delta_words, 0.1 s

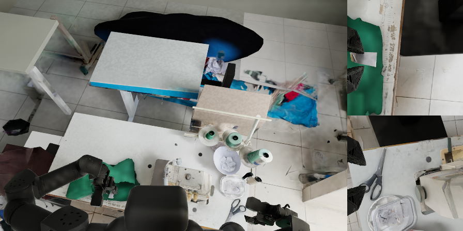R 356 1187 93, -28 95 12, 38 0 92, 36. L -340 1305 202, -1 99 -17, -100 0 8, 22. Camera 1401, 0 89 46, 100 0 0

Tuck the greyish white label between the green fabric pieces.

R right 0 close 1 L left 2 down 4 near 4 tipaway 0 close 5
